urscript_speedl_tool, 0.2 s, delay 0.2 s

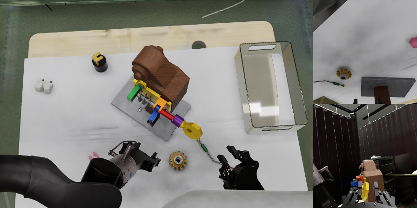R 152 710 125, -56 -48 67, 72 12 68, 23. L -29 832 157, 28 88 39, -85 4 52, 41. Camera 964, 0 95 32, 100 0 0

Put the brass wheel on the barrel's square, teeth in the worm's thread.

speedl(in_tool([0.000, 0.000, 0.000, 0.00, 0.00, 0.00]), a=5) # right
rq_move(167) # right
speedl(in_tool([0.000, -0.078, 0.048, 0.02, -0.03, 0.11]), a=5) # left
rq_move(104) # left
